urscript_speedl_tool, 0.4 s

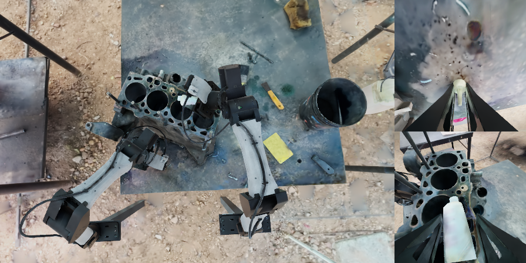R -21 716 235, -72 65 26, 36 2 93, 61. L -220 966 54, -1 100 -1, -28 -1 -96, 21. Camera 981, 0 99 17, 100 0 0

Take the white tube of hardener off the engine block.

speedl(in_tool([-0.015, -0.002, 0.018, 0.04, -0.03, -0.01]), a=5) # right
rq_move(94) # right
speedl(in_tool([0.000, 0.000, 0.000, 0.00, 0.00, 0.00]), a=5) # left
rq_move(214) # left
